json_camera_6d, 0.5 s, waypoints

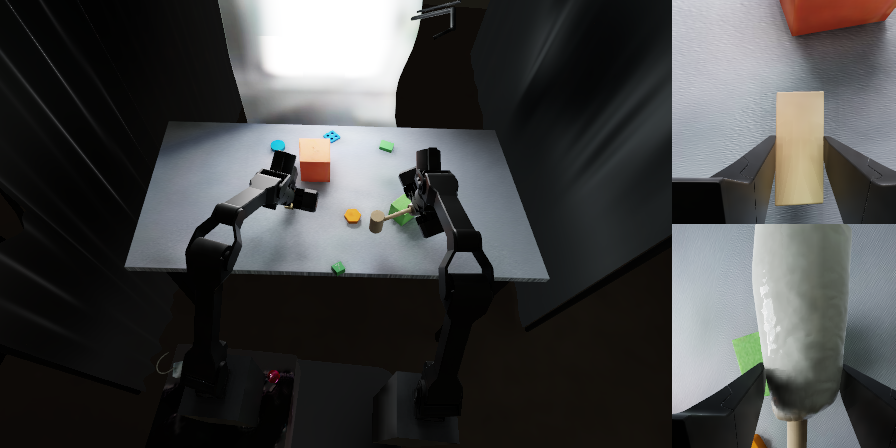R 230 -48 1015, 7 13 99, 35 93 -15, 40. L -137 -77 1092, 10 3 99, 97 20 -11, 26. Camera 929, 3 -54 -84
{"right": {"position": [0.230, -0.048, 1.015], "rotation": [0.935, -0.355, -0.016, 0.348, 0.925, -0.150], "gripper": 0.040}, "left": {"position": [-0.137, -0.077, 1.092], "rotation": [0.202, -0.979, 0.008, 0.974, 0.200, -0.108], "gripper": 0.026}}

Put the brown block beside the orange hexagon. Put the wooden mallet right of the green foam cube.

{"right": {"position": [0.354, -0.052, 1.042], "rotation": [0.939, -0.330, 0.095, 0.342, 0.926, -0.160], "gripper": 0.029}, "left": {"position": [-0.023, -0.008, 1.067], "rotation": [0.060, -0.998, 0.015, 0.998, 0.060, -0.029], "gripper": 0.022}}
